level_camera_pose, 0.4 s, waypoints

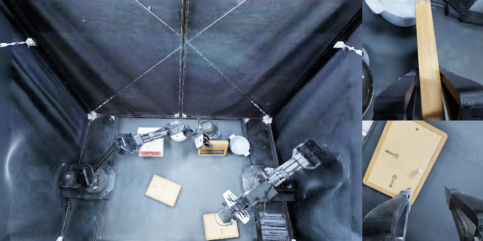R 248 1099 52, -30 94 -19, -56 -1 83, 39. L 202 1131 417, 79 57 -22, -2 -33 -94, 21. Camera 1235, 2 89 45, 100 -2 0
R562775263470594481444499583039 L551783354579557478498467406021

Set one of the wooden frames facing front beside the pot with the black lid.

R562775263470594481444499583040 L551784355579558479499467406008
